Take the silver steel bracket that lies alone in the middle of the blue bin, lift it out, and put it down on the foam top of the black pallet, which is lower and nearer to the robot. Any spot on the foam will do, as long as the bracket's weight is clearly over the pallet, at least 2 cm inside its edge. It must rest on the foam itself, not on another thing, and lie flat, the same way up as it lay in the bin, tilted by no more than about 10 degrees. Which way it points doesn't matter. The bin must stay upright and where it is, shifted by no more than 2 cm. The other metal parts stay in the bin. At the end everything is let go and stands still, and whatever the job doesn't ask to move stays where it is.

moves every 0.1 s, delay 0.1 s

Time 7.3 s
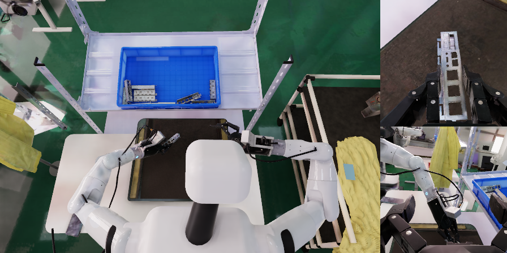C565 R509715340402509516514484598095e615719275 L469818375556567549565501424027e396732278

L504536497498498499490
L504527498498498499490
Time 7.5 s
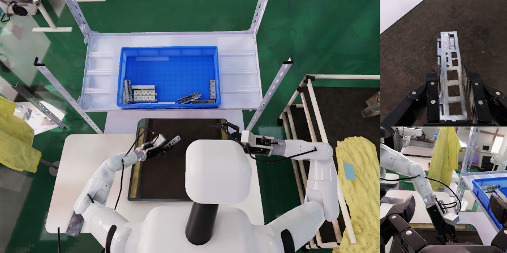C565 R509715340402509516514484598095e615719275 L470825375556567549565502424027e399735278

L504520498
L502510499
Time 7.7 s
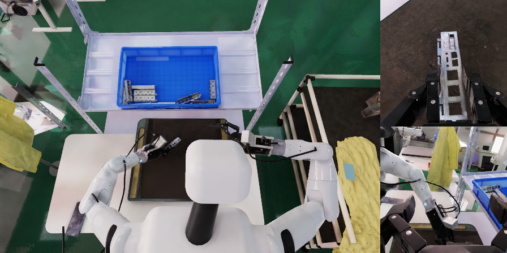C565 R509715340402509516514484598095e615719275 L470831375555567549566501425027e402739278

L502504498
hold
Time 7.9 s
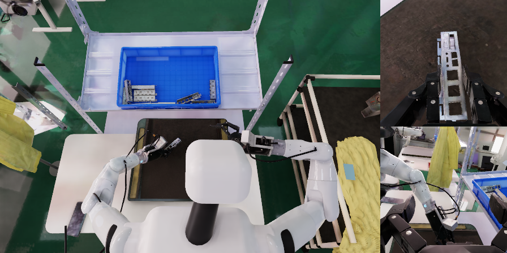C565 R509715340402509516514484598095e615719275 L470833375555567549566500425027e403740278

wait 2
L501510499
L500520499
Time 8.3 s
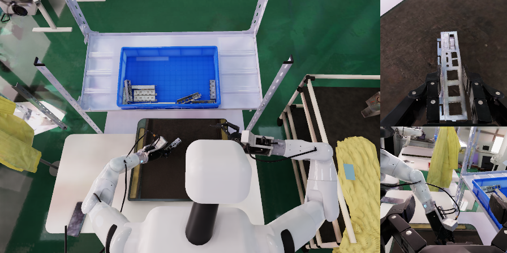C565 R509715340402509516514484598095e615719275 L470833375555567549566500425027e404740278

L502518498
L503511498
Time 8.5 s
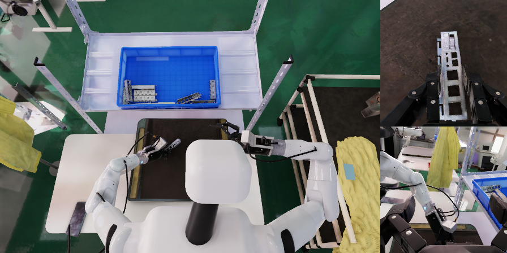C565 R509715340402509516514484598095e615719275 L470837375555567549566501425027e407742279

L502504500500499499531
L501501500500499499531
